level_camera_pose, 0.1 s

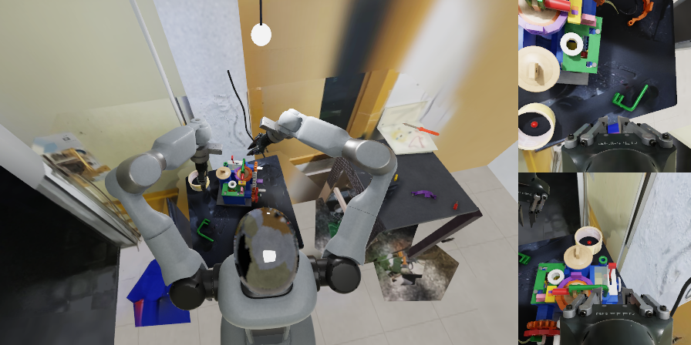R -69 1005 763, -60 79 16, 13 -10 99, 30. L -263 1051 591, -6 96 -27, 6 -26 -96, 16. Camera 1247, -2 84 54, 100 2 0
R483751441440579516513490599030 L434763398494596473506474404016

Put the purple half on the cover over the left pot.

R512762453456586525518482597030 L434763398494596473506474404017
